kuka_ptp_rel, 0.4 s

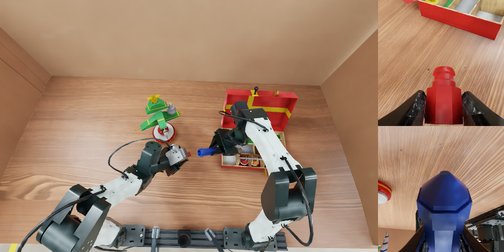R joints 10 108 86 -74 -35 80, 309 -103 140, -17 58 -80, -95 -30 -2, 27. L joints -27 90 29 24 29 24, 296 15 88, 42 -73 -54, -89 -46 -8, 26. Camera 54 -19 862, 45 2 -89, 3 -100 -1

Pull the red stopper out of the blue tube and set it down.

R: PTP_REL {A1 0.31, A2 3.16, A3 -1.64, A4 -0.82, A5 -9.96, A6 -5.07}
R: GRIP(0.0)
L: PTP_REL {A1 1.13, A2 10.19, A3 -5.94, A4 18.37, A5 -1.46, A6 -2.93}
L: GRIP(0.0)
